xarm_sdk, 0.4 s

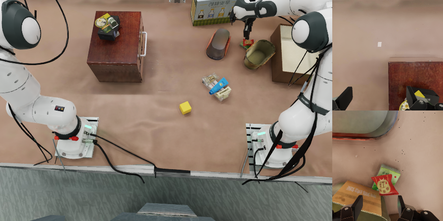R 608 -433 108, -12 -32 -94, 94 -34 0, 62. L 630 470 394, 8 4 -100, 1 -100 -4, 88. Camera -248 27 1080, 34 2 -94, 4 -100 0
right.set_servo_cartesian([608.1, -432.6, 107.8, -179.7, 19.8, 70.1])
right.set_gripper_position(595)
left.set_servo_cartesian([630.2, 469.7, 393.8, -177.5, -4.8, 0.5])
left.set_gripper_position(848)

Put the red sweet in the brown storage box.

right.set_servo_cartesian([616.0, -430.4, 103.6, -179.7, 19.9, 72.1])
right.set_gripper_position(599)
